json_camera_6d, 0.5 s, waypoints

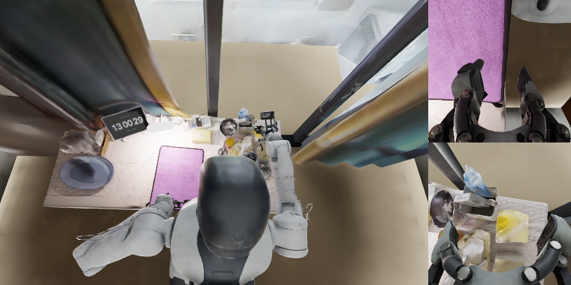R 278 -110 1196, -11 -57 81, 99 -11 5, 121. L -242 381 1213, 0 33 95, -6 94 -33, 45. Camera 1320, 2 -34 -94
{"right": {"position": [0.278, -0.110, 1.196], "rotation": [-0.061, -0.812, -0.581, 0.992, -0.113, 0.054], "gripper": 0.121}, "left": {"position": [-0.242, 0.381, 1.213], "rotation": [0.998, 0.054, -0.022, -0.059, 0.944, -0.326], "gripper": 0.045}}

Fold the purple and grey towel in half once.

{"right": {"position": [0.278, -0.110, 1.196], "rotation": [-0.061, -0.812, -0.581, 0.992, -0.113, 0.054], "gripper": 0.121}, "left": {"position": [-0.242, 0.392, 1.221], "rotation": [0.996, 0.086, -0.015, -0.086, 0.938, -0.337], "gripper": 0.045}}
